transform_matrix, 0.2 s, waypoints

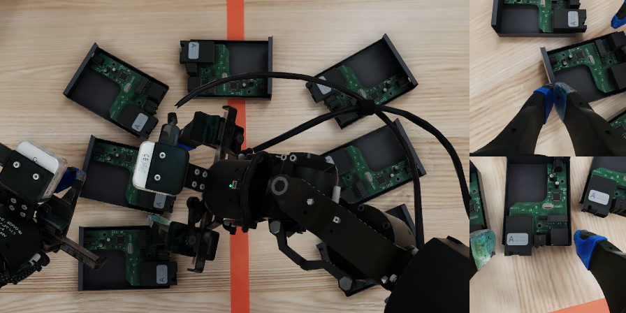R 240 79 23, 15 69 -71, 98 -21 0, 71. L 247 168 36, 61 -36 -70, -51 -86 -1, 0. Camera 152 -7 705, 17 1 -99, -1 -100 -1
right matrix: 0.149 0.978 0.149 0.240 0.692 -0.211 0.691 0.079 0.707 0.000 -0.708 0.023; gripper: 0.071
left matrix: 0.600 -0.514 0.613 0.247 -0.364 -0.858 -0.363 0.168 0.712 -0.005 -0.702 0.036; gripper: 0.000

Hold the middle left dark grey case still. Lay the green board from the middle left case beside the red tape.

right gripper: 0.041
left matrix: 0.610 -0.516 0.602 0.246 -0.370 -0.856 -0.360 0.169 0.701 -0.004 -0.713 0.034
